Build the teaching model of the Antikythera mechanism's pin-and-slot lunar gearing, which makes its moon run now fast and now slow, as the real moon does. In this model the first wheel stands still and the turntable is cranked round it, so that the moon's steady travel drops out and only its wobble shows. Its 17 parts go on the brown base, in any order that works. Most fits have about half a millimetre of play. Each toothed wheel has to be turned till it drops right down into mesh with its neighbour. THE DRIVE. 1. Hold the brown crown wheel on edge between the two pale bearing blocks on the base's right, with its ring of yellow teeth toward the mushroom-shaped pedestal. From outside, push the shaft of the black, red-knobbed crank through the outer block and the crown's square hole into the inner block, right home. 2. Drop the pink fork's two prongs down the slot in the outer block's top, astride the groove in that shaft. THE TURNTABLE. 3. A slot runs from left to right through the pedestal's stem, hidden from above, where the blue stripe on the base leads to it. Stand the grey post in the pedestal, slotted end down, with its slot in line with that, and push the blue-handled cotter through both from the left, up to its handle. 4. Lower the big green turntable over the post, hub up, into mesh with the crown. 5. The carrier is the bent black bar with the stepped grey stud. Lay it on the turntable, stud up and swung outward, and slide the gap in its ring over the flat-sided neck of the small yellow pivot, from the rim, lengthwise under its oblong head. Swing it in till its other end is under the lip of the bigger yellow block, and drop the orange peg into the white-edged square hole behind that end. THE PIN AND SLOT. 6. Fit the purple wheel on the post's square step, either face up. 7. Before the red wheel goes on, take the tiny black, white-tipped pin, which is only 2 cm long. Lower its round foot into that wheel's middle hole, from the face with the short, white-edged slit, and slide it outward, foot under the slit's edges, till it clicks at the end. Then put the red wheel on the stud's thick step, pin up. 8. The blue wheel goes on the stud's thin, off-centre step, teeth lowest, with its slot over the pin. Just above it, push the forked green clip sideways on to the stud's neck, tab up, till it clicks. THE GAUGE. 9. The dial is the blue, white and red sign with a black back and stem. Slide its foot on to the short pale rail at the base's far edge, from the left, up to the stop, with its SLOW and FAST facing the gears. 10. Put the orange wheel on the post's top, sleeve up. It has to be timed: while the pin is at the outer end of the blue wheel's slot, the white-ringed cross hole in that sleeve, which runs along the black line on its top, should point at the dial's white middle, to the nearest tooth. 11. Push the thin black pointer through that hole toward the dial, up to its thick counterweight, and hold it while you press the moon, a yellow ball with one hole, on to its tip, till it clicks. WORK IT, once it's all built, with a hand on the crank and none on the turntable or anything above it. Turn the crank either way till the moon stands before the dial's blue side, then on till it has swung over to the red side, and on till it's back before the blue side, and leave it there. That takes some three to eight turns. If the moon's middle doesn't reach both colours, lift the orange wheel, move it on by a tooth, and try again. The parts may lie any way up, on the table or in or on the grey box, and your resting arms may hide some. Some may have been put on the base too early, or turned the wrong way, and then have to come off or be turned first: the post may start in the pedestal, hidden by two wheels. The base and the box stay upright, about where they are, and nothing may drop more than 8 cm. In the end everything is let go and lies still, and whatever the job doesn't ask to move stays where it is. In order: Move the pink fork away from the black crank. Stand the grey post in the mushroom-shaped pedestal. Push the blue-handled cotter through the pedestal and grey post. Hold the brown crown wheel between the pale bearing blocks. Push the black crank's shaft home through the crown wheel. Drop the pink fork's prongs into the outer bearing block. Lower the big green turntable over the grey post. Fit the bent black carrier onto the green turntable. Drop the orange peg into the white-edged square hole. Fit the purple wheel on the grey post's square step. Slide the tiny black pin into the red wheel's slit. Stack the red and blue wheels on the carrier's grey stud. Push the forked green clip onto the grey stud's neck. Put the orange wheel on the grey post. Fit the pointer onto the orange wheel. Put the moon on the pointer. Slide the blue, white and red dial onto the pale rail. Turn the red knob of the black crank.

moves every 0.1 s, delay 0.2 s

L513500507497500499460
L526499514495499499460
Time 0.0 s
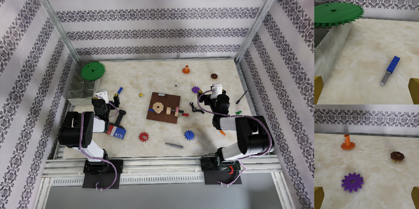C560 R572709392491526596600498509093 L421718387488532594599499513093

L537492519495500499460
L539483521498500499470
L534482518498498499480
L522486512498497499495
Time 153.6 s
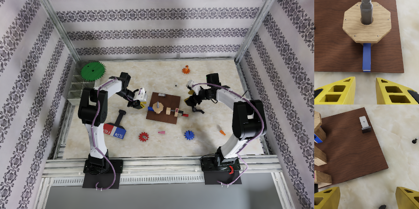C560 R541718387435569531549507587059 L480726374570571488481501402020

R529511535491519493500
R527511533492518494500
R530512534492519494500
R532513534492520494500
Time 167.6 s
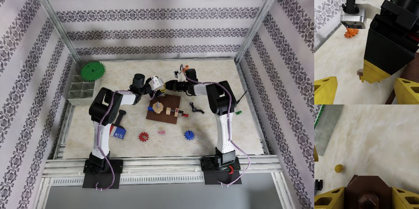C560 R509730412414541529550575544044 L505718407578536551542529414061

R495476493504495506490
R495476493504495506490
R495476493504495506490
R495476493504495506490
R495477494504495506490
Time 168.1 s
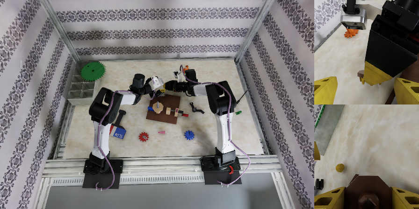C560 R509730412413541529550575544044 L505718407578536550542529414061

R495481496503496505490
R498492498501498502490
R500504499
R501508499
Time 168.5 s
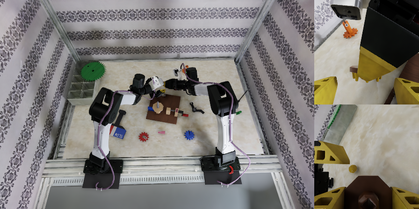C560 R507722410410534527543575550044 L506718407579536550542529414061

R501508500
R501508500
R501508500
R501508500
R501507500
R501507500
R501507500
R501506501
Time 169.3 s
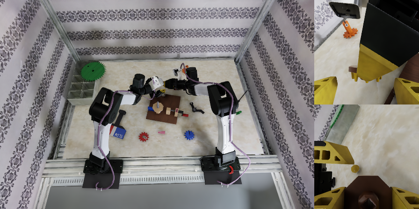C560 R507722410410534526543576550044 L506718407579536550542529414061

R502506501
R501505501
R501504501
R501504501
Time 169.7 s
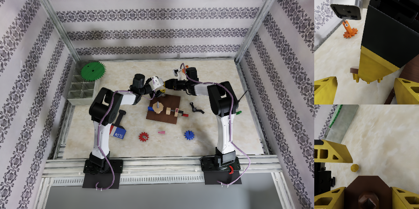C560 R507722410410535526543576549044 L506718407579536550542529414061

R501504501
R500503500
R500503500 L502503501
R500503500 L504506502499499501500
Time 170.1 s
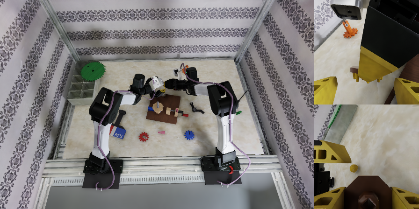C560 R507722410410535527544576548044 L506718407579536550542528414061

R500503500 L504505502
L504501502
L507497505
L509496507
L511497508
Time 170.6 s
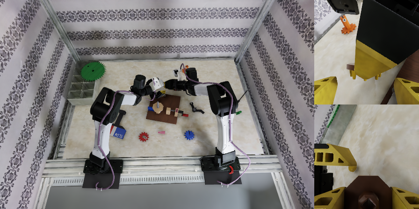C560 R507723410410535527544576548044 L506721407577538550542528414061

L511497508
L510496508
L510495508
L510495508
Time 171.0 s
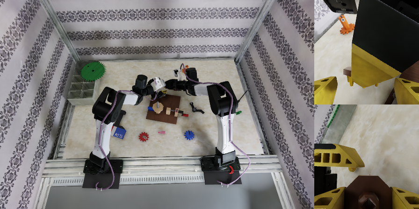C560 R507723410410535527544576548044 L508723408577539550542528414061

L508494507
L506494505
L504493504
L504492504
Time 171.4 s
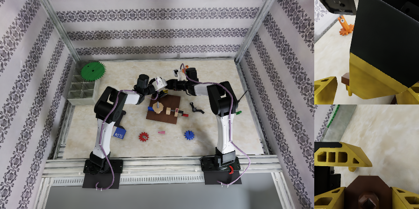C560 R507723410410535527544576548044 L510723409577539550542528414061

L504492504
L504492504
L503493503
L502497502
hold
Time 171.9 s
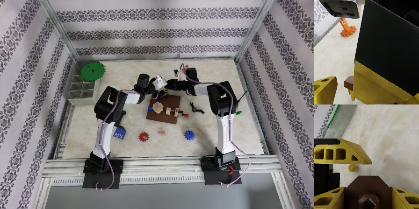C560 R507723410410535527544576548044 L511722410578537551542528414061

hold
hold
hold
L500500499
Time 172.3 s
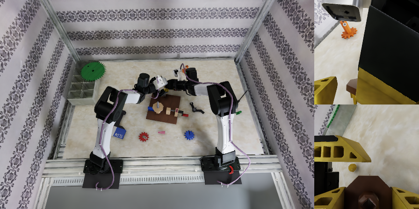C560 R507723410410535527544576548044 L511722410578537551543528414061

L501500499
L501500499500500500479
L500500500500500500479
L500499500500500500489
L499497501500499499495
L499497501
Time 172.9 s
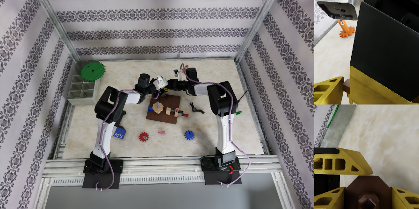C560 R507724410410536527544576547044 L511722410578538550542528414045

L499497501
L499497501500499499506
L499497501
L499497501500499499490
L499497501
L499497501
L499497501
L499498501
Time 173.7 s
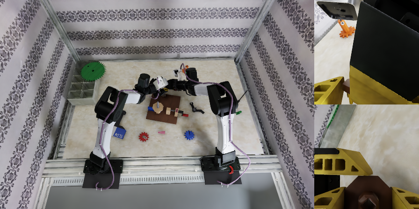C560 R507724410410536527544576547044 L511722410578538550542529414045

L500498501
L500497501
L500498501
L500498501
L500498500
L500498500
L500498500
L500498500
L500498500
L500498500
L500498500
L500498500
L500498500
R500499500501500500514 L500498500
R500499500501500500509 L500498500
R500500499499500501506 L500498500
R500502498495501501500 L500498500506503503490
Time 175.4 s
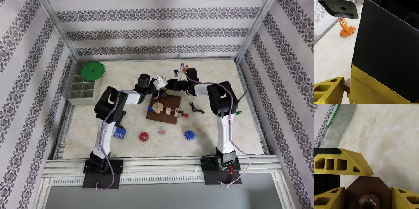C560 R507723411410535527544573552055 L511722410577538551545523414044

R500503498494501501500 L501498500507504504490
R500503498494501501500 L501498500507504504490
R500503498494501501500 L501499499506504504490
R506504496494501501500 L501499499505503503490
